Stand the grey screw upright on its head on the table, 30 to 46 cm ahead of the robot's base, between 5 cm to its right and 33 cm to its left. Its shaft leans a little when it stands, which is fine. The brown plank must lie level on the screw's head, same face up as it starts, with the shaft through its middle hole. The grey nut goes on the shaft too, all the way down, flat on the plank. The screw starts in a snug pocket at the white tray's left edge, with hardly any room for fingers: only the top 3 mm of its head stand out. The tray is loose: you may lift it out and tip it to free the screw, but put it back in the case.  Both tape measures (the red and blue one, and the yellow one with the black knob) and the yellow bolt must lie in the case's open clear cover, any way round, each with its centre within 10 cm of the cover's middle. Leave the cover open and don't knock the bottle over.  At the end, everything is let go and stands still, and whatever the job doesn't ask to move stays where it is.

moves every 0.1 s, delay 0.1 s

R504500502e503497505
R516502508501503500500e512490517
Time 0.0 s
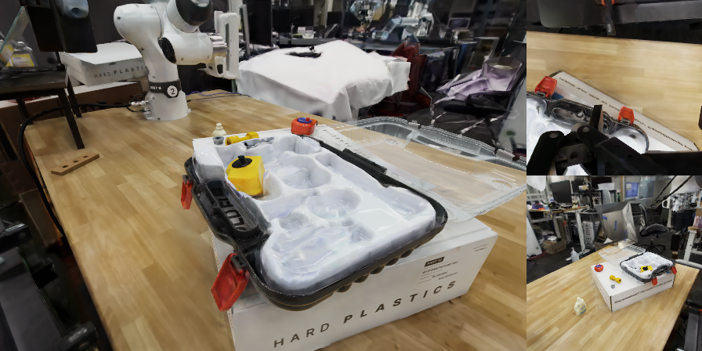C530 R457509313499600492426505567085e372410241

R533505517502507499500e525480535
R553511526502511499500e543472555
R570519532502515500500e563468573
R581530536501516501500e581470583
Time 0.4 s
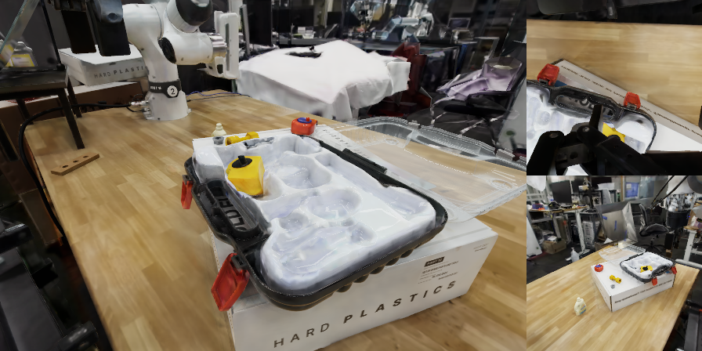C530 R465510317502600496430504571085e377407247

R585541536501517503500e593477584
R581548533501516503500e595488577
R571547528501514503500e587497564
R553537521501510503500e566503546
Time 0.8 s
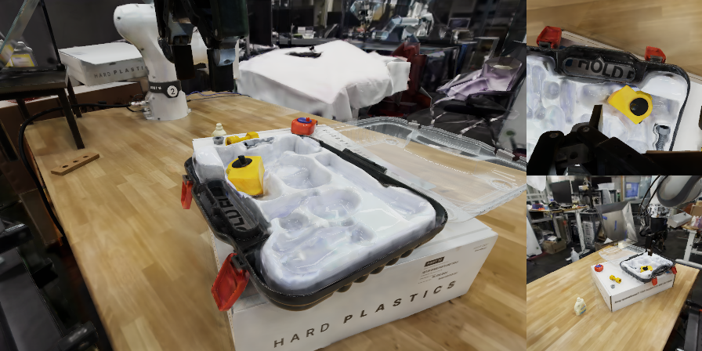C530 R487520325502600499441502581085e396401266

R533522515501507502500e541504528
R518508511501504501500
R509498508501503500500
R505494506
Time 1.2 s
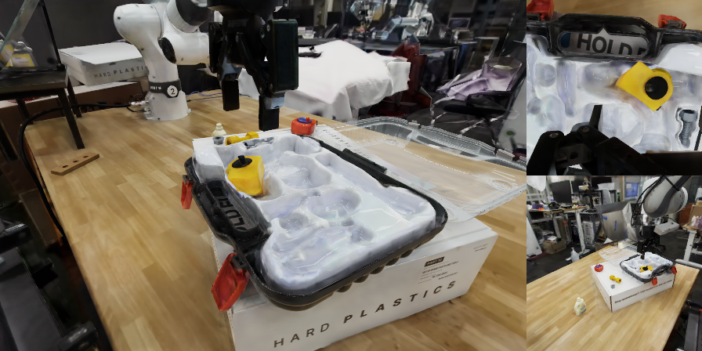C530 R496529328500600499446501584085e410402276

R504494505
R503495504
R502497503
R501498501
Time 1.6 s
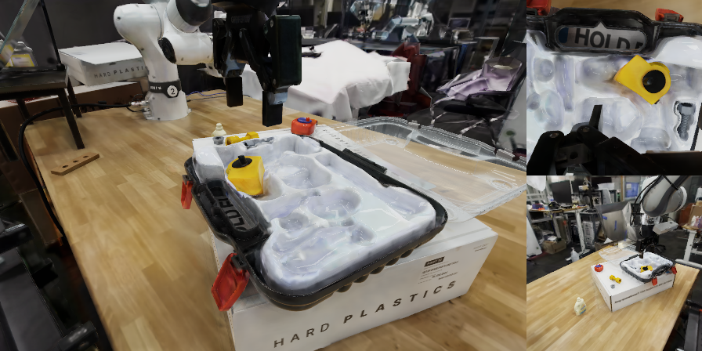C530 R497528330500600500447500585085e410402276

hold
hold
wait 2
R496510499500502501500
R494521498500504500500
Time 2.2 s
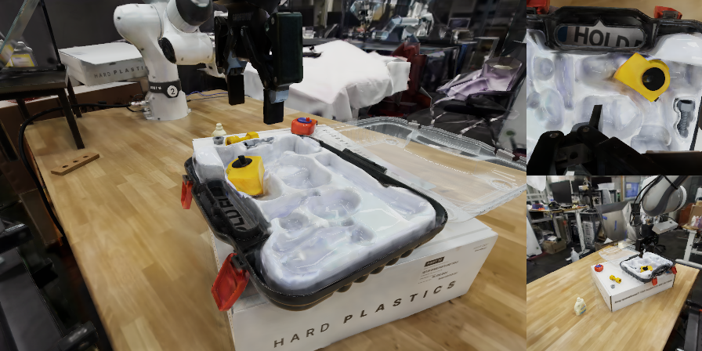C530 R498527330500600500448500585085e410402277

R493531498500504500500
R493537498500504499500
R495530498
R497528499
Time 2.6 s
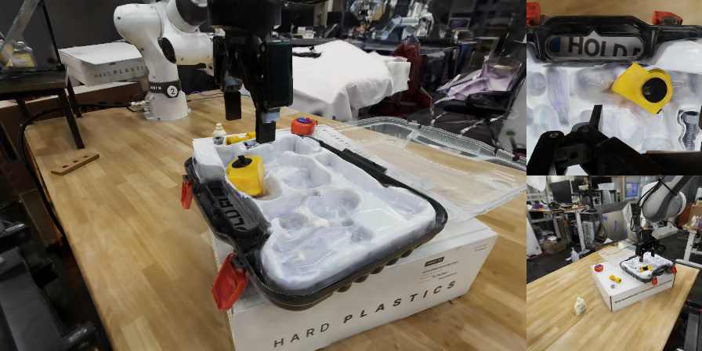C530 R496534329499600499452500588085e413402278

R500524499
R500522499
R500521499
R500519499
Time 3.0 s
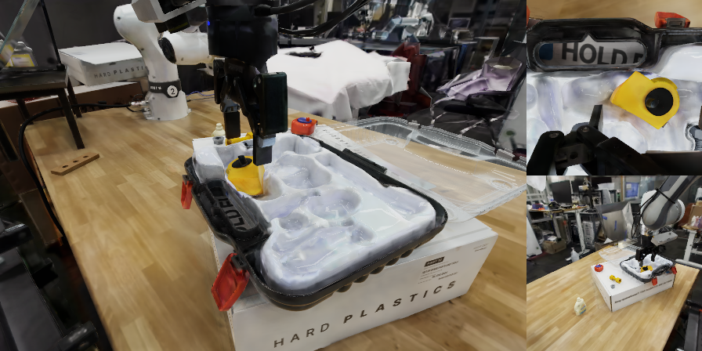C530 R495540329499600499453500588085e416403280

R500517499
R500515499
R499514498
R497513497
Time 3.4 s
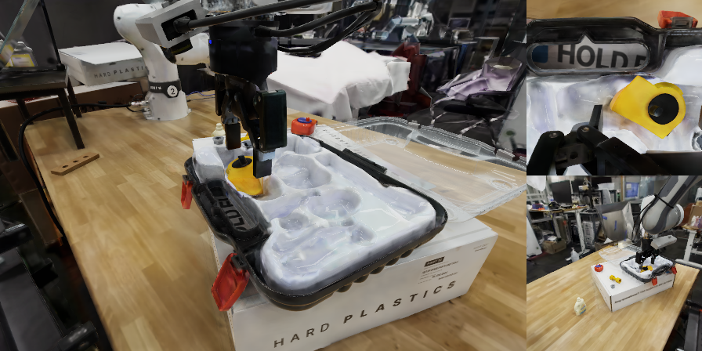C530 R495544329499600499453500588085e419404282

R497512497
R498509498
R499506498
R499505499
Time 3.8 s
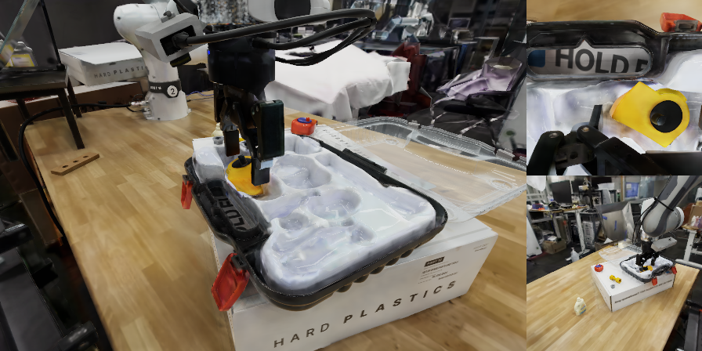C530 R495546329499600499453500588085e420404282

R499504499
R499504499
R499504498
R499503499
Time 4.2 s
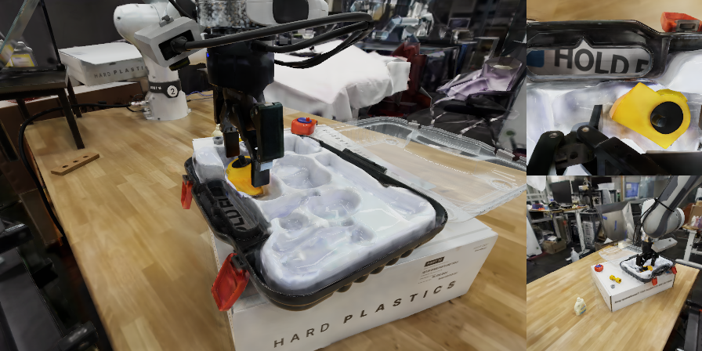C530 R494547329500600500453500588085e420404283

hold
hold
hold
hold
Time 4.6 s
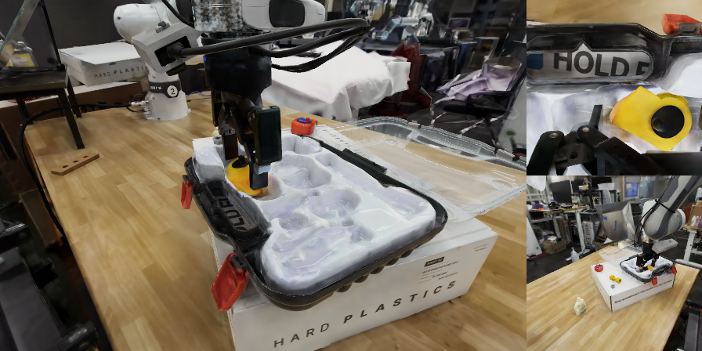C530 R494547329500600500453500588085e420404283

R501499500499500500460
R501499500500500500460
R501499500500500501460
R500499500500500501460
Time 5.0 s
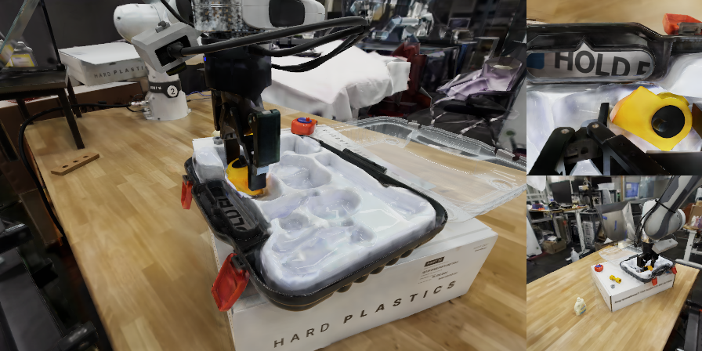C530 R494547329501600500452500588073e420404283

R500499500500500501460
R500499500500500501460
R500485500
R500472500
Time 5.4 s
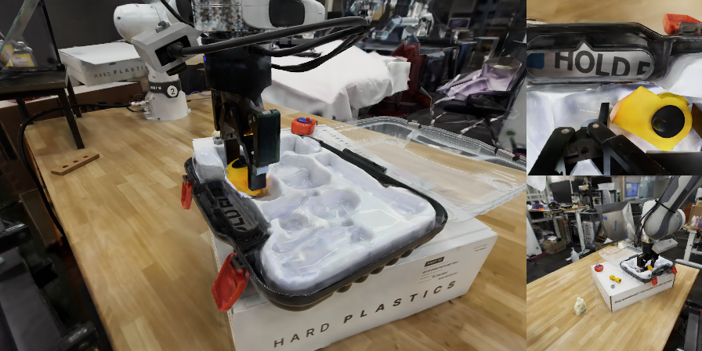C530 R494547329501600500452500588073e419404282

R511454501500499500490
R521439501500498500490
R533449500500496500490
R542465498500495500490
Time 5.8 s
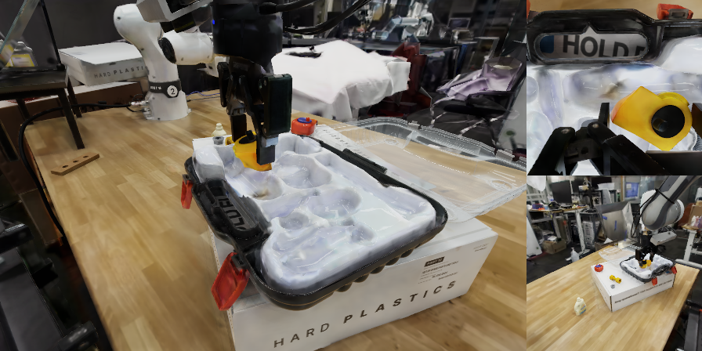C530 R498537330501600500453501588073e417403280

R546484497500493501490
R537497497499494502490
R539504499499494502490
R543505502499493502490
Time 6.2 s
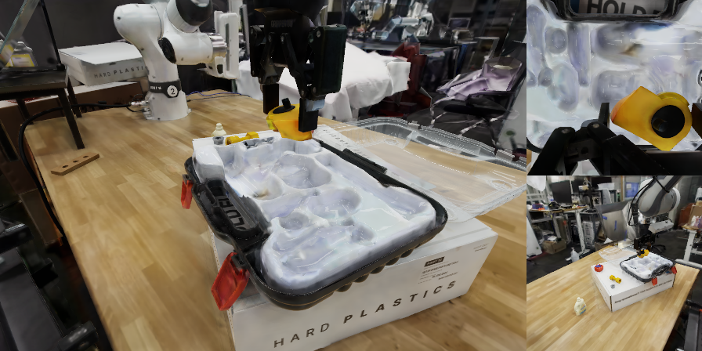C530 R510529330502600500450501586073e418404280

R549504503499493502490
R541503502499494502490
R543503502499494502490
R545502502500493502490
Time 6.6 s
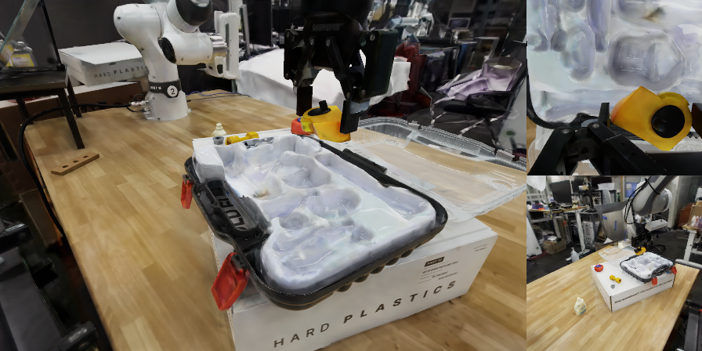C530 R521530331502600500446501584073e427407284

R550501502500493502490
R541501502500494502490
R542502503500494502490
R544502504500493502490
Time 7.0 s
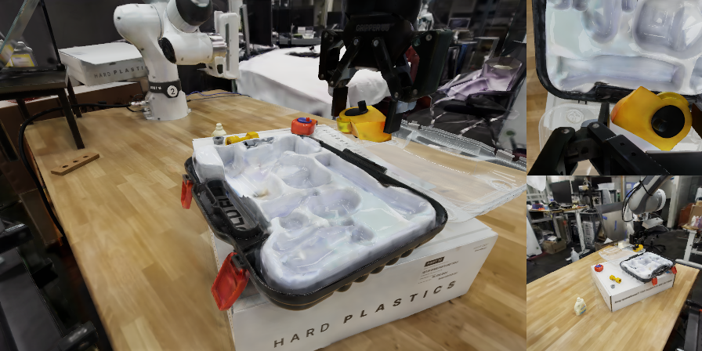C530 R533530331502600499443502582073e435411287

R549501505500493502490
R541501504501494502490
R543505504501494502490
R545509504501493502490
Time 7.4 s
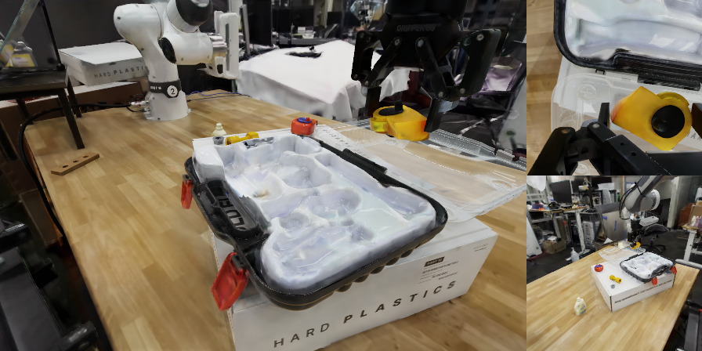C530 R545530332502600499439502580073e443416289

R549510506501493502490
R540509506501494502490
R530520506501495502490
R519528505501496502490
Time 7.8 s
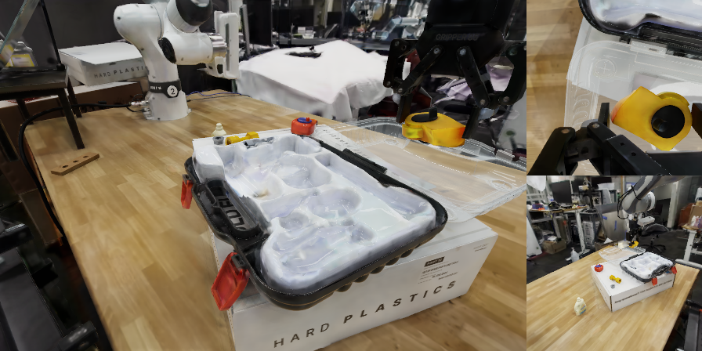C530 R556533332502600499436502577073e451423291

R513532505502497502490
R510524505502497501490
R510520505502497500490
R509516504503497500490
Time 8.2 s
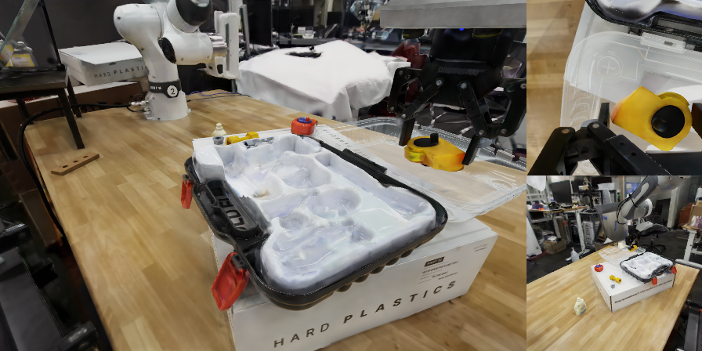C530 R558542332500600498435502576073e456429293

R507514504503498500490
R507513504503498499490
R506509504503498499490
R506508505503498499490
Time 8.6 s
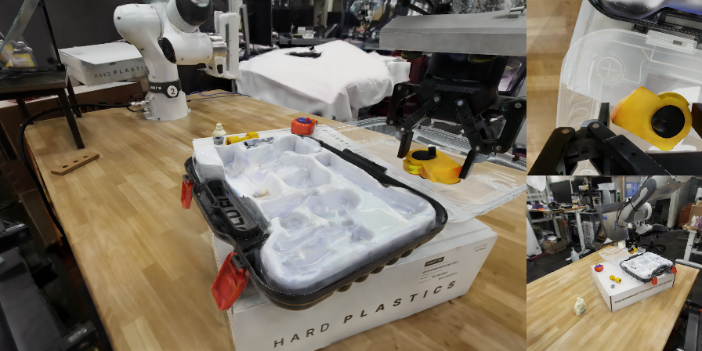C530 R559546332500600498435502576073e458431294

R505507504503498500490
R505508504503498500490
R505509504503498500490
R505508504503498499490
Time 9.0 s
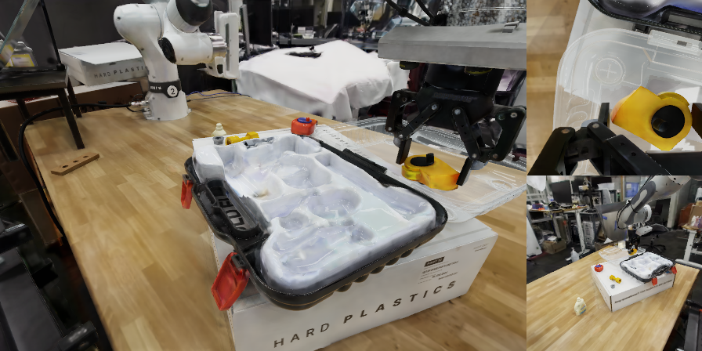C530 R559548332499600498435501576073e459432294

R505505505503497499490
R505503505503497499490
R504500504502498500490
R504500504502498500490
